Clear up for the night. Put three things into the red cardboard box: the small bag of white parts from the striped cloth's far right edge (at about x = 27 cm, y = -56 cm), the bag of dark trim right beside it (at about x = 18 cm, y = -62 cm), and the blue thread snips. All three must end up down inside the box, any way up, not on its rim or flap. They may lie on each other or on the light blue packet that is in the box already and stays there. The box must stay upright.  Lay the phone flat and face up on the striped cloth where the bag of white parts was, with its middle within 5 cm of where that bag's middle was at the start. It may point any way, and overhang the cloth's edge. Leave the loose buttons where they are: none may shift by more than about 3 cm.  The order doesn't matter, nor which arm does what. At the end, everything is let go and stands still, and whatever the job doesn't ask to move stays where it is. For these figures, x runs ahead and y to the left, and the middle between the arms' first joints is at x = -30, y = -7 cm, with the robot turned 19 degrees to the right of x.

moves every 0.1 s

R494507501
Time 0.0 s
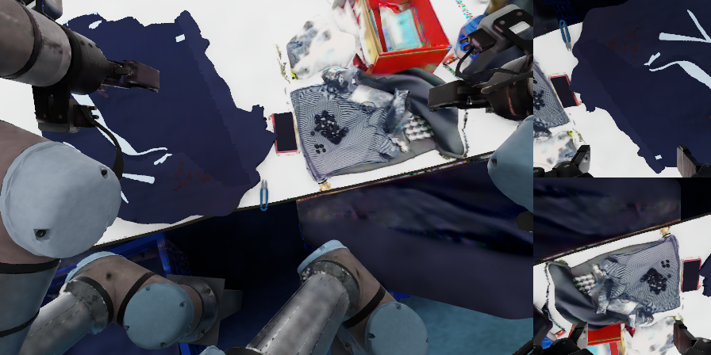C568 R573605321502589546400499508087 L434601333506587549401501511088

R488514502499500500500
R474529505498499500500
R463541507497499500500
R450555509495498500500
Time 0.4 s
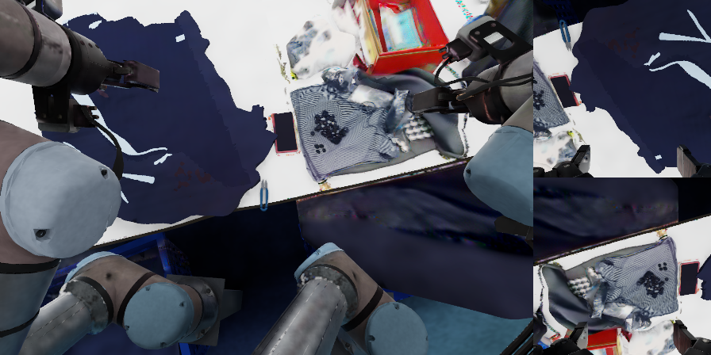C568 R568611322502589545400499507087 L434601333506587549401501511088

R441566510495498500500
R434573511494498499500
R431577512494498499500
R429579512494498499500
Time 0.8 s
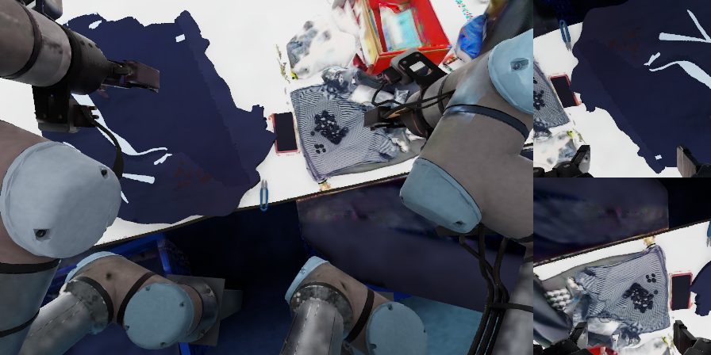C568 R553627325502591540400499505087 L434601333506587549401501511088

R428580512494497500500
R428580512494497500500
R427581511494497500500
R429579511494498500500
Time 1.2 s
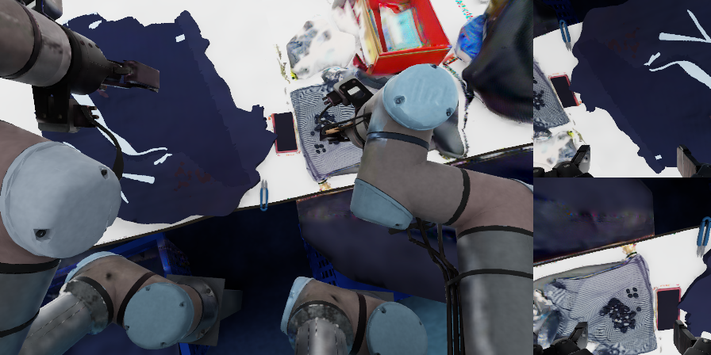C568 R536647328501593536400500503087 L434601333506587549401501511088

R431577510494498499500
R438569509494498499500
R445561508495498499500
R457548506496498500500
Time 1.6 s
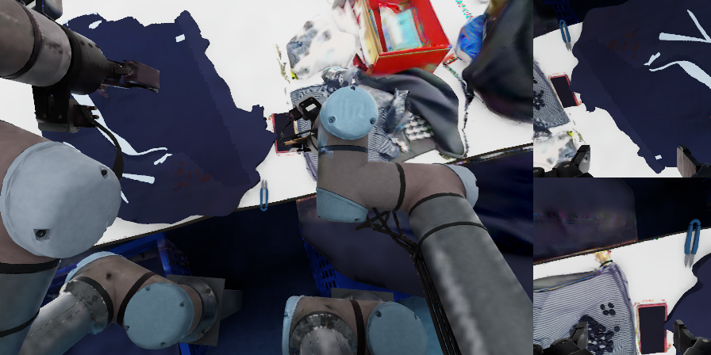C568 R521664331501595531400500501087 L434601333506587549401501511088

R466537504
R478524503
R487515501
R493508501
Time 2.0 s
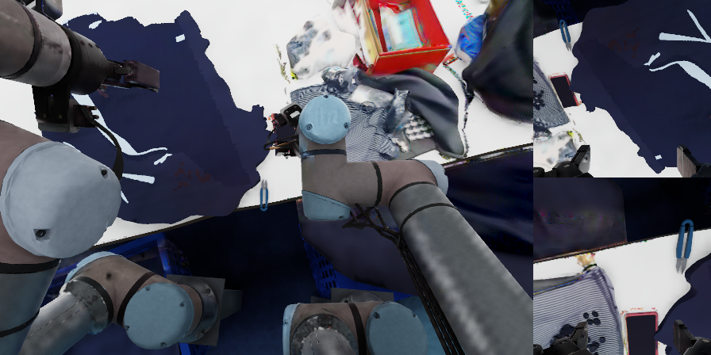C568 R515671332500596530400500500087 L434601333506587549401501511088

R496504500
R498502500
hold
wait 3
R494506496499500500495
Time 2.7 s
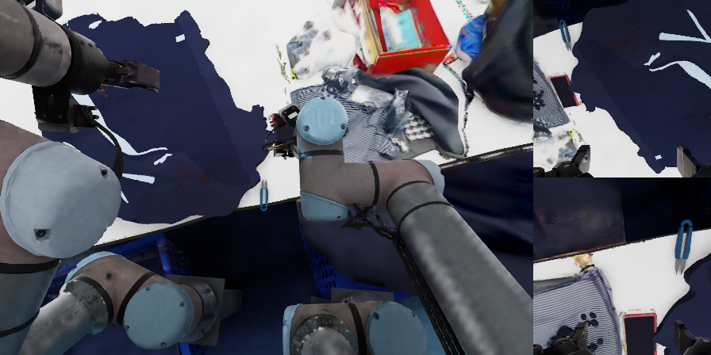C568 R514671332500596529400500500087 L434601333506587549401501511088

R487512492497500500495
R472524483495500500484
R460535475492500500484
R446546467490500500473
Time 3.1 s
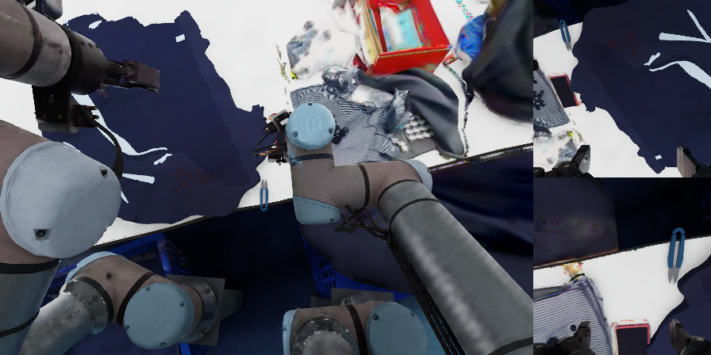C568 R508676328500597526400500500079 L434601333506587549401501511088

R437554461488500499475
R438558461488500499472
R441559462488499499476
R456556471491499500484
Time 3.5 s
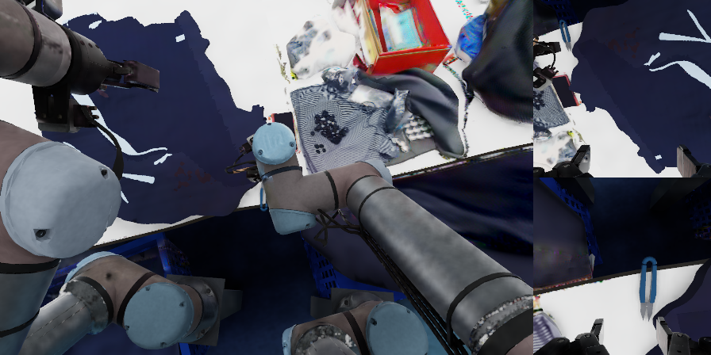C568 R493690320500599516400500500055 L434601333506587549401501511088

R469553480494500500490
R482545488
R490538493
R495531496
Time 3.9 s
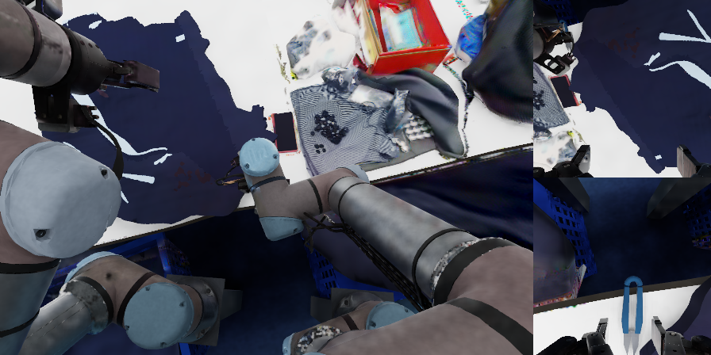C568 R488701316500599512400500500048 L434601333506587549401501511088

R497526498
R498518499500500500460
R499512499500500500460
R499507500500500500460
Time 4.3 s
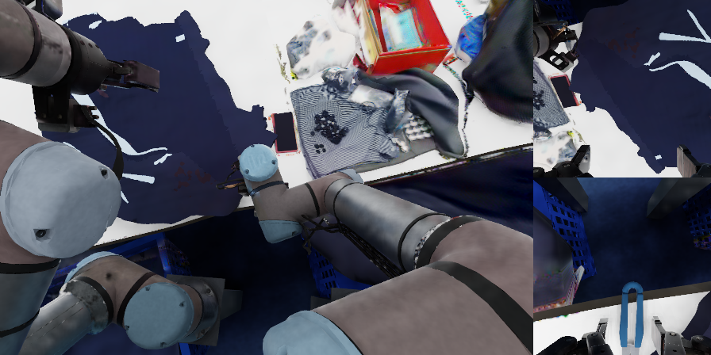C568 R487706316500599512400500500043 L434601333506587549401501511088

R500503500
R500501500500500500461
R500501500500500500475
R500500500500500500478
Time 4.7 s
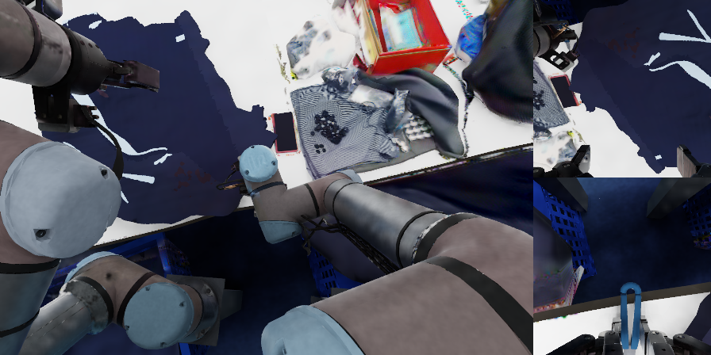C568 R487707316500599512400500500022 L434601333506587549401501511088

R500500500500500500478
R500500500500500500478
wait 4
R500491500
R500481501
R497464512
R494450524
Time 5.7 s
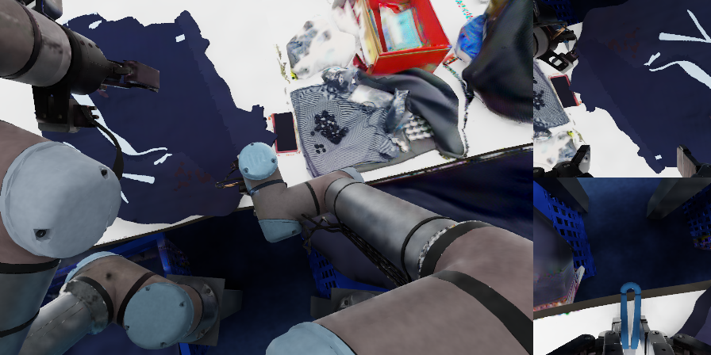C568 R487703316501599512400501500022 L434601333506587549401501511088

R492444532
R491442536
R492450532
R494459527
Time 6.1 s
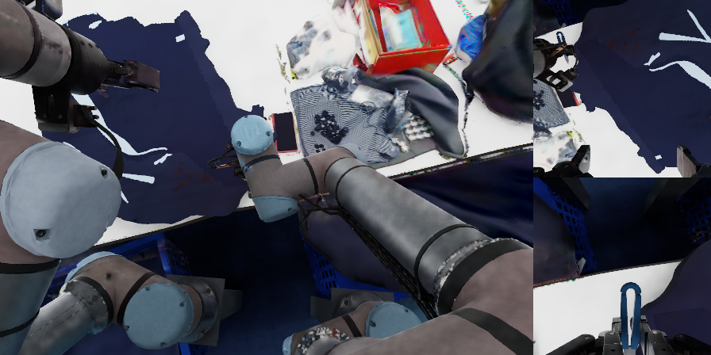C568 R485691324501599512400501500022 L434601333506587549401501511088

R496472519
R498482512
R499489507
R499494504
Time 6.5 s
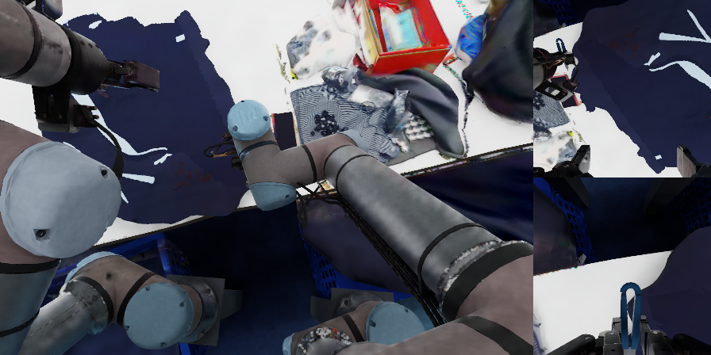C568 R484686327501599512400501500022 L434601333506587549401501511088

R499496503
R500497502
R500497502
R500498501
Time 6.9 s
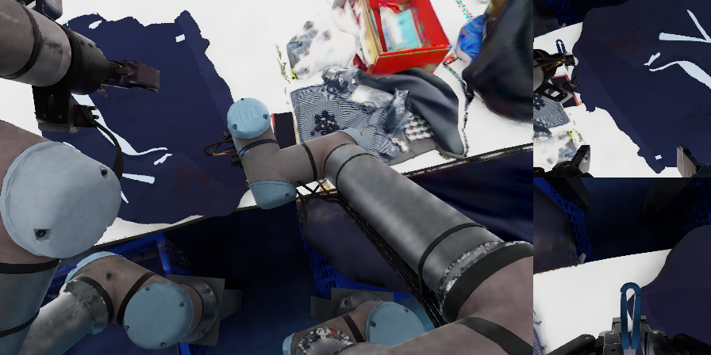C568 R484685327500599512400500500022 L434601333506587549401501511088

hold
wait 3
R508500506
R515498513501499500490
R532495527502499499490
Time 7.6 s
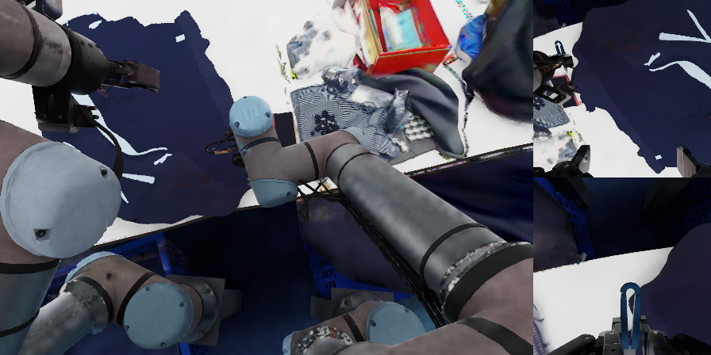C568 R486685329500599512400500500022 L434601333506587549401501511088

R545492540503498499490
R560489553504498498490
R571487562504498498490
R578486567504498498490
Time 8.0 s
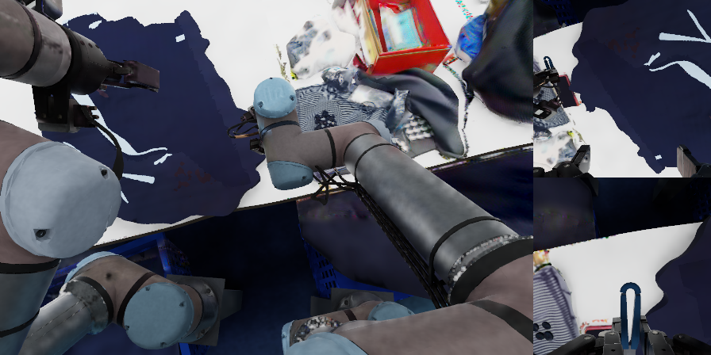C568 R499682340501599515400502498022 L434601333506587549401501511088

R582486570504498498490
R584485572504497498490
R585485573505497498490
R586485573505497498490
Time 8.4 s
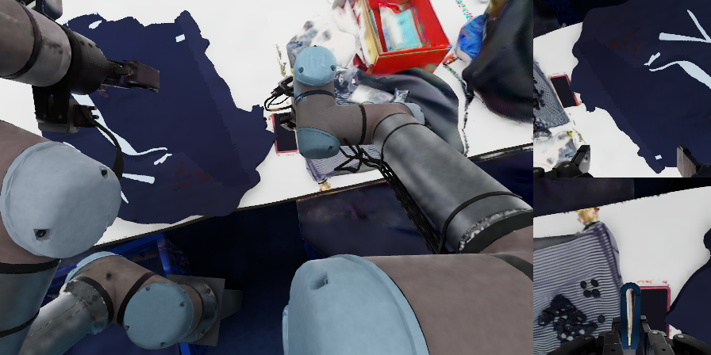C568 R519678358502598519400503496022 L434601333506587549401501511088

R586485573505497498490
R586485573505498498490
R586486573505498498490
R586486573505498498490
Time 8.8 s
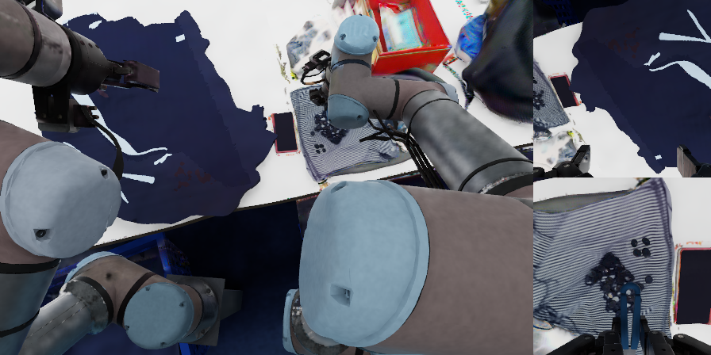C568 R539674375504597523400505494022 L434601333506587549401501511088

R586486573504498498490
R586486573504497498490
R586486573504497498490
R585487574504497498490
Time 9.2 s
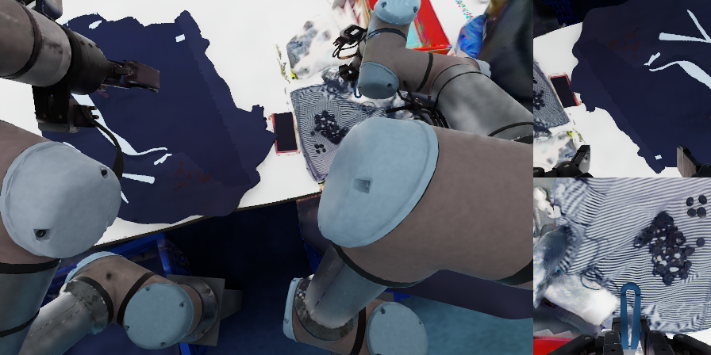C568 R560670393505596527401507493022 L434601333506587549401501511088

R584487574505497498490
R583489576505497497490
R581490578505497497490
R578492581505499498490
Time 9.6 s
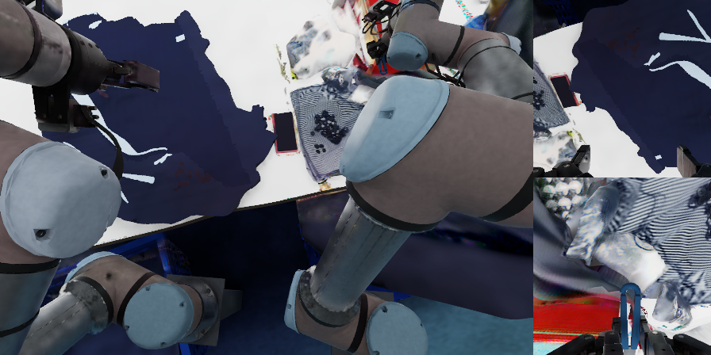C568 R580667411506595532401510490022 L434601333506587549401501511088

R575494584505501499490
R569497588504503500490
R564500592504505501490
R558505595504506502490
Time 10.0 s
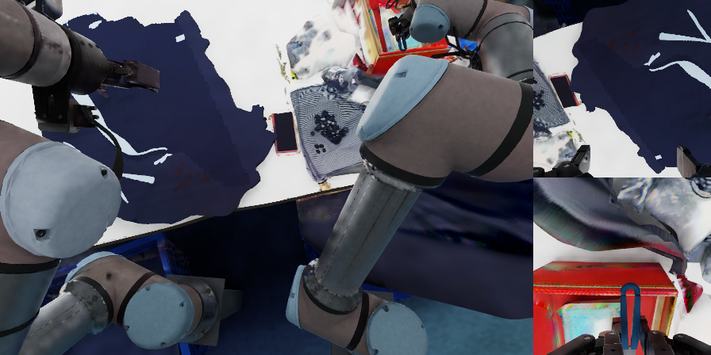C568 R597665432507593535401510493022 L434601333506587549401501511088

R552509596504507502490
R544521588504506502490
R536532578503506502490
R526546560502504502490
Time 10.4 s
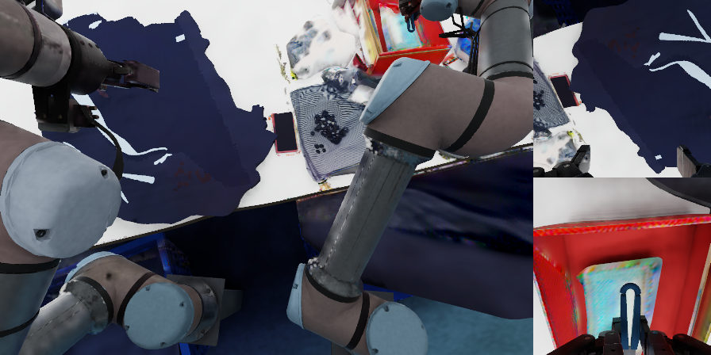C568 R609668454508592538400509498022 L434601333506587549401501511088

R518557544501503501490
R511557529
R506553519
R503544513
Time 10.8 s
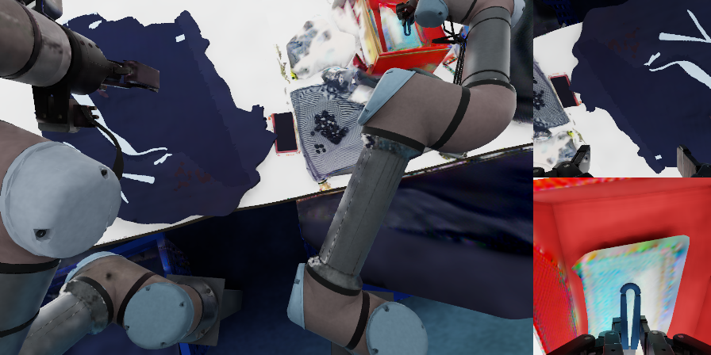C568 R613681463508592539400508500022 L434601333506587549401501511088

R501536509
R500526505
R499517503
R499511502500500500522
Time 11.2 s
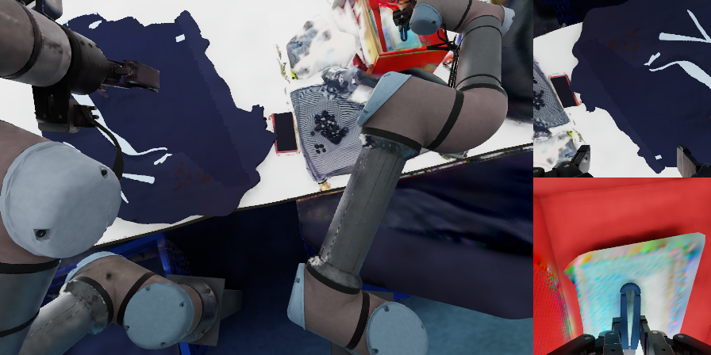C568 R613687464508592539400508500022 L434601333506587549401501511088

R499507501500500500522
R499505501499500500522
R499505500499500500522
R499504500499500500521
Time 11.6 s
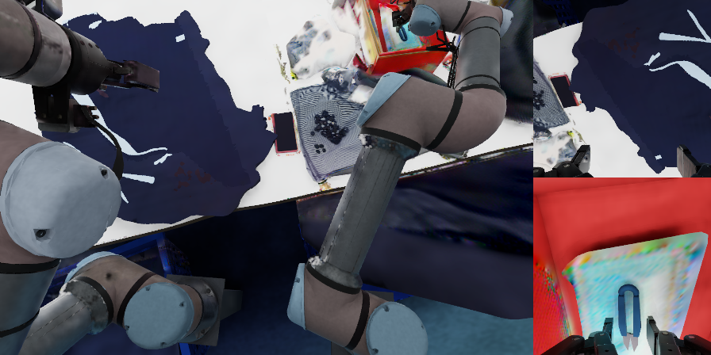C568 R613688464508592539400508500040 L434601333506587549401501511088

R499503500500500500506
hold
hold
hold
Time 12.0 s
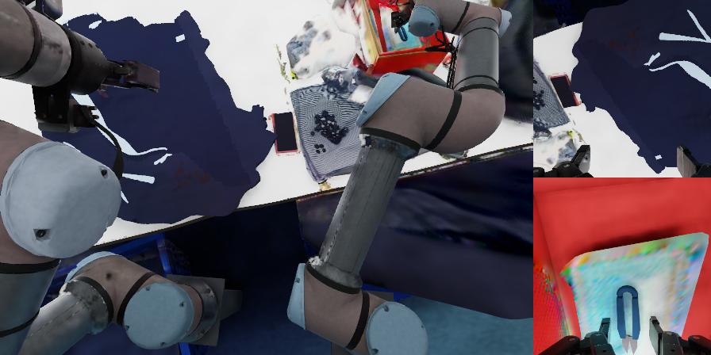C568 R613689464508592538400508500043 L434601333506587549401501511088

hold
hold
R500497500
R500497500
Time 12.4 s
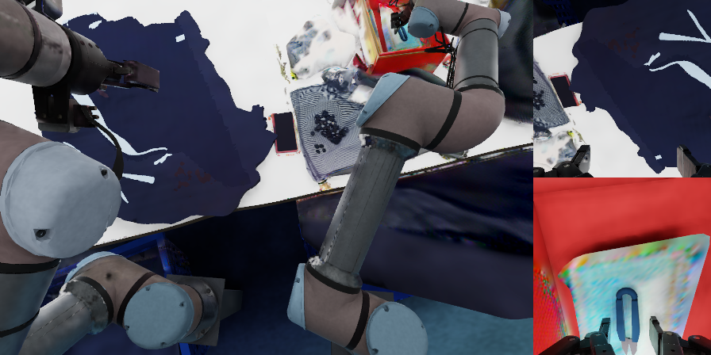C568 R613689464508592538400508500043 L434601333506587549401501511088

R500496500
R500497500
R500498500
hold
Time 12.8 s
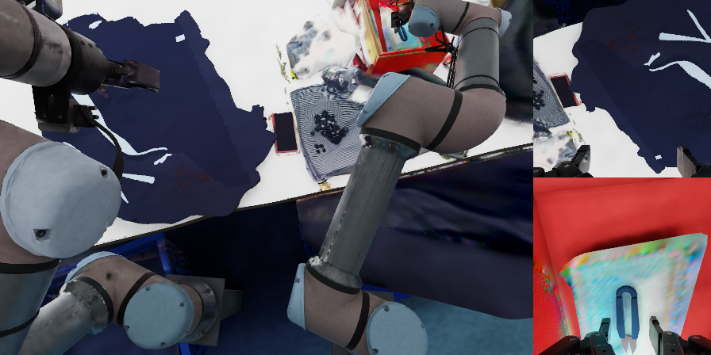C568 R613688464508592539400508500043 L434601333506587549401501511088

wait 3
R500491498
R500482496
R499462492
R498445488
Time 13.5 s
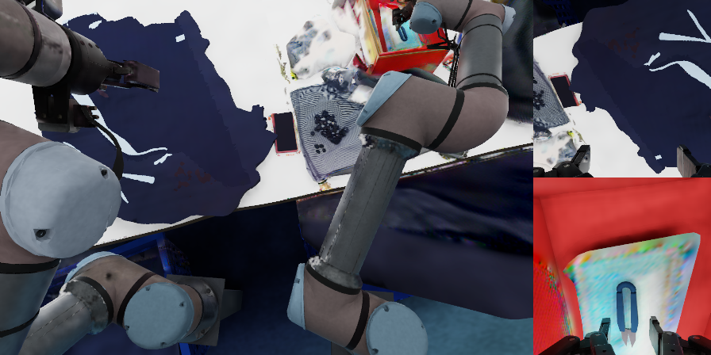C568 R612684464508592539400508500043 L434601333506587549401501511088

R496437475
R495435464
R491446443
R488459426
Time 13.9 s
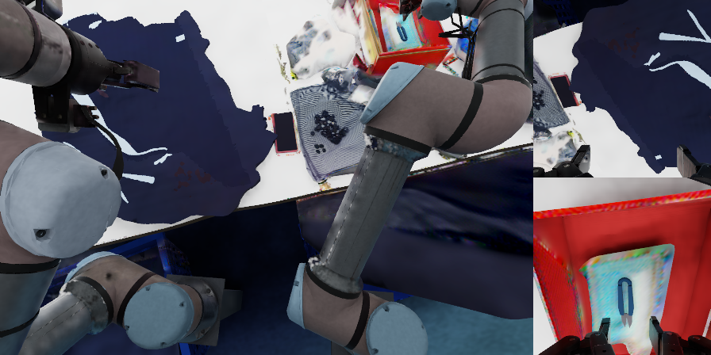C568 R611669456508592539400508500043 L434601333506587549401501511088

R485473411
R482483401
R480492395500503501508
R478499393501506502508
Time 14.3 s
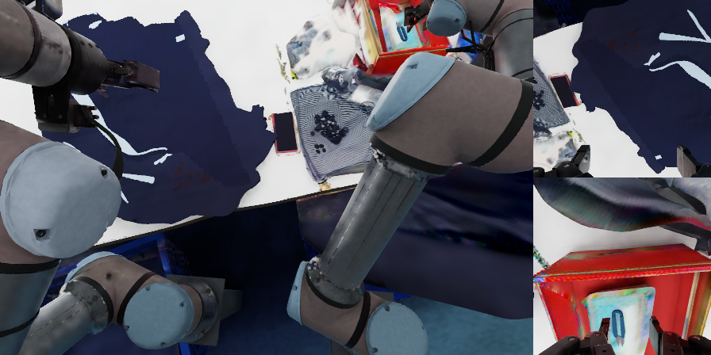C568 R607664433508592539400508501043 L434601333506587549401501511088

R477504392501509503518
R476509392502512503518
R476512392502513504523
R476514392503514504519
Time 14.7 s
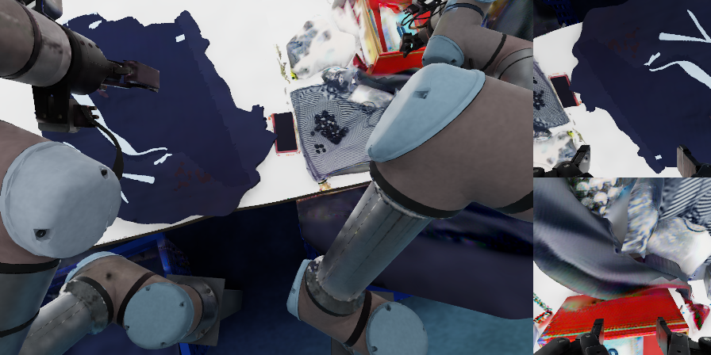C568 R601665408509592539401506510059 L434601333506587549401501511088

R476514394503514504522
R476515397503514504518
R478514408502513503518
R481512418502512503514
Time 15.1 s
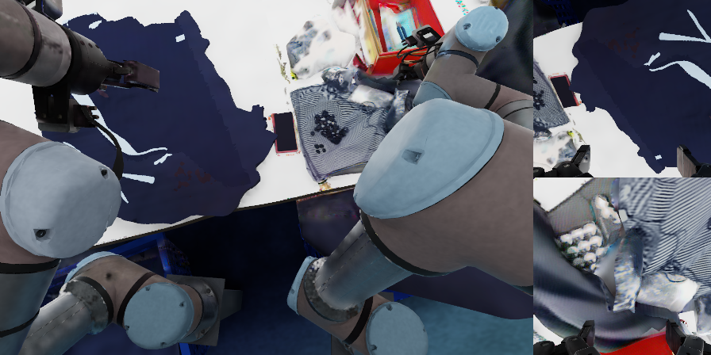C568 R595668383511591540402502521077 L434601333506587549401501511088

R485510436501509502512
R488508450501507502508
R492506468501505501505
R495504480
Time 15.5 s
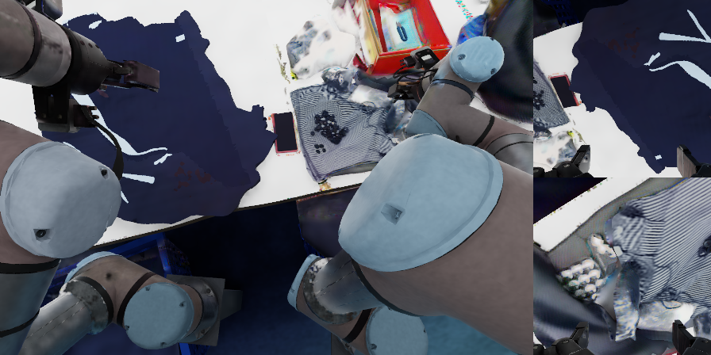C568 R592670370512591540404500527087 L434601333506587549401501511088

R498502490
R499501495
R500501498
hold
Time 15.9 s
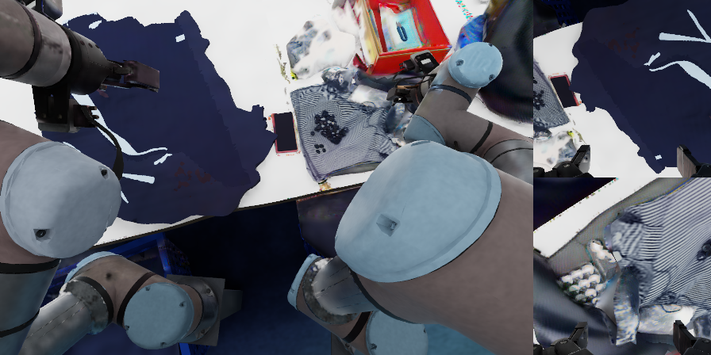C568 R591670368512591541404500529087 L434601333506587549401501511088

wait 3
R502510504
R503519508
R504539516500499500490
R505555523500499500490
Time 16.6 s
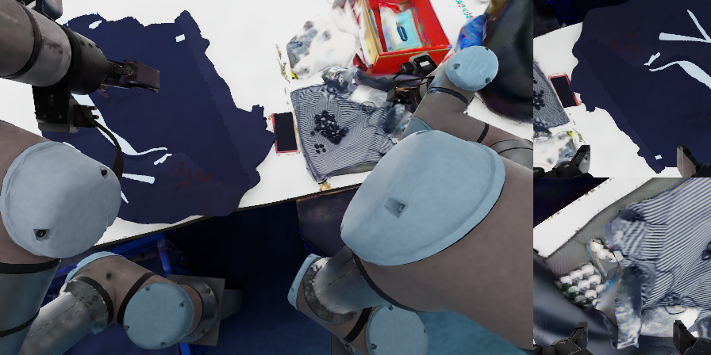C568 R593674370513590541404500529087 L434601333506587549401501511088

R505561526500499500485
R505563527500499500485
R505554524500499500490
R504547521500499500494
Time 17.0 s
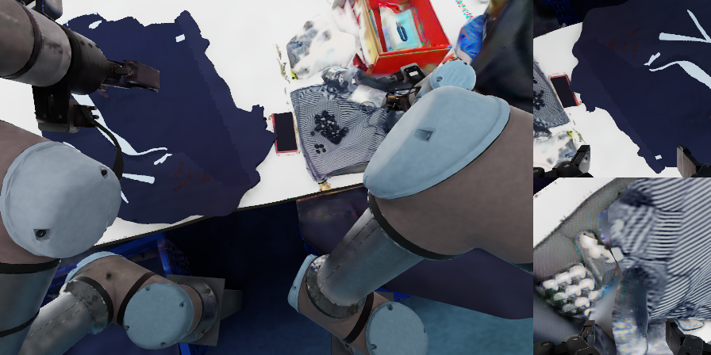C568 R594689376512590541404500528073 L434601333506587549401501511088

R503538517
R502532515
R501522510500500500460
R500514507500500500460
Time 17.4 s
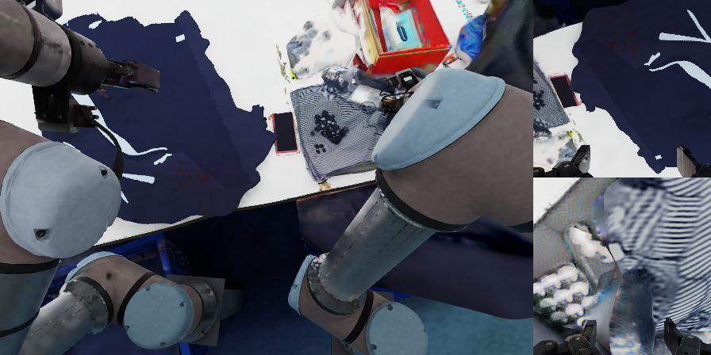C568 R595697379512590541404500528072 L434601333506587549401501511088

R500508504500500500460
R500504503
R499502502500499500460
R499501501500499500460
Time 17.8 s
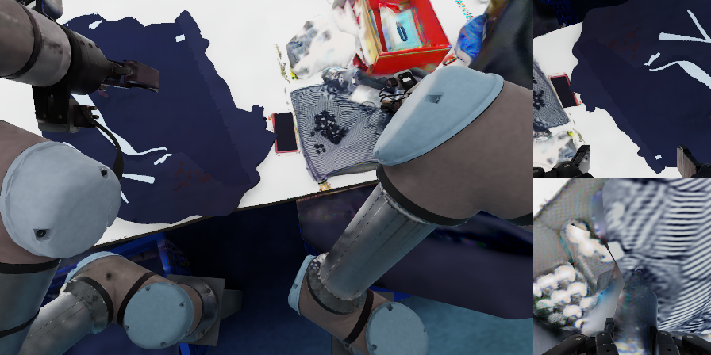C568 R595698380512590541404500528034 L434601333506587549401501511088

R499500501499499500465
R499500500499500500468
R499500500499500501468
R500500499500500501468
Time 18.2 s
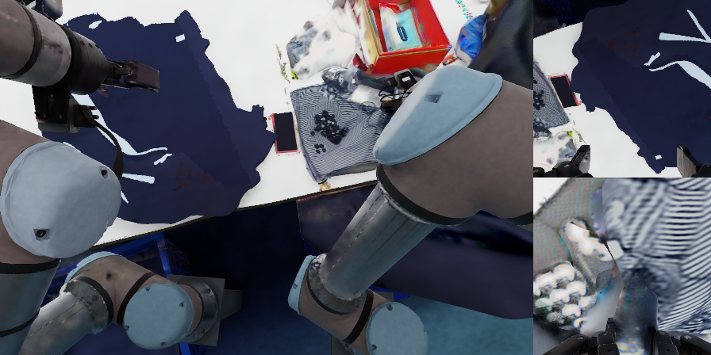C568 R595698380512591540404500527032 L434601333506587549401501511088

hold
hold
hold
hold
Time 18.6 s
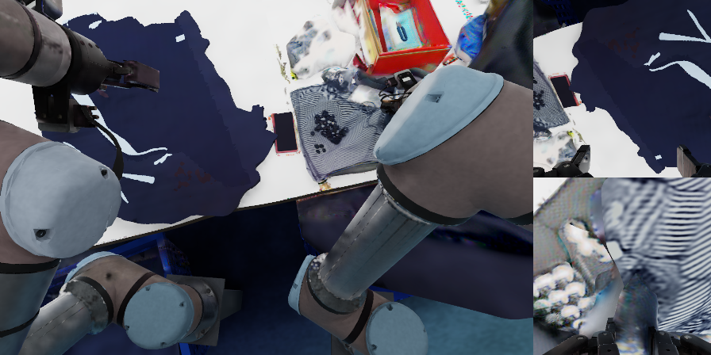C568 R595698380511591541404500527032 L434601333506587549401501511088

R500491498
R500483497
R501469497
R501457497
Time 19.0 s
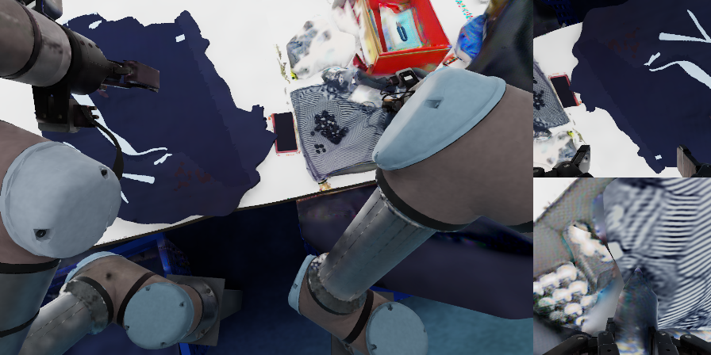C568 R595695379511591540404499528032 L434601333506587549401501511088

R503444501
R505434505
R506434508
R506436510
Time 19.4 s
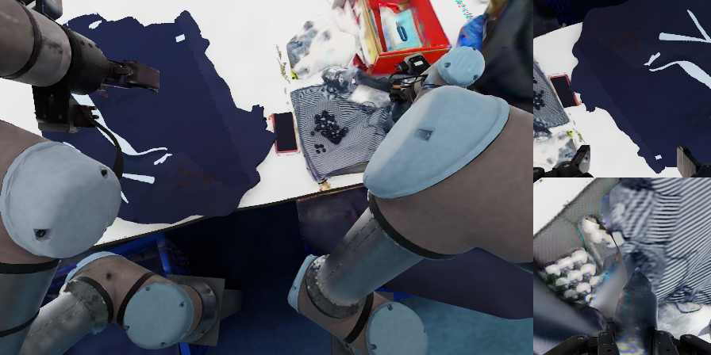C568 R596681380511591540404499528032 L434601333506587549401501511088

R505447509
R504457508
R503471506
R502481504
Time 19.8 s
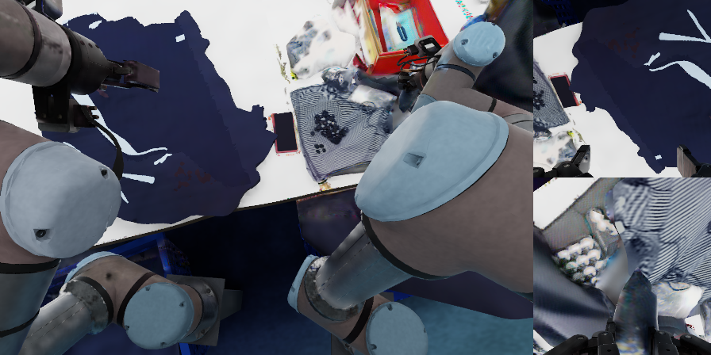C568 R597671381511591540404499528032 L434601333506587549401501511088

R501489503
R501493503
R501496502
R501497502
